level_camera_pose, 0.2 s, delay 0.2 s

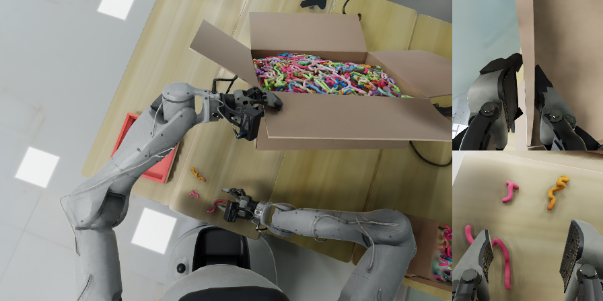R -6 1033 -1, -87 39 30, 25 -17 95, 61. L 136 652 229, 99 12 6, -5 77 -63, 6. Camera 1123, 1 99 17, 100 -1 0
R499758250413539530525483595061 L534663307599512506495577437006

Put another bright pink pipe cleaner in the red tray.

R520765224406524523521487597062 L534663307599512506495577437000
